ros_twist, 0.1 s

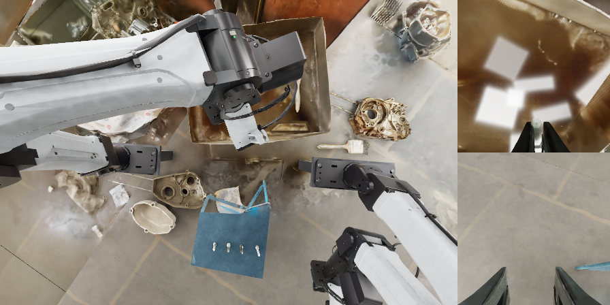R -335 -277 346, -81 3 -59, 3 100 0, 34. L 143 23 477, 5 2 -100, -51 86 -1, 9. Camera 39 5 933, -1 3 -100, 7 -100 -3

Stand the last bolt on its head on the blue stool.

right_twist: {linear: {x: 0.000, y: 0.000, z: 0.000}, angular: {x: 0.00, y: 0.00, z: 0.00}}
right_gripper: {position: 0.035}
left_twist: {linear: {x: -0.148, y: 0.025, z: -0.003}, angular: {x: -0.23, y: 0.38, z: -0.17}}
left_gripper: {position: 0.000}
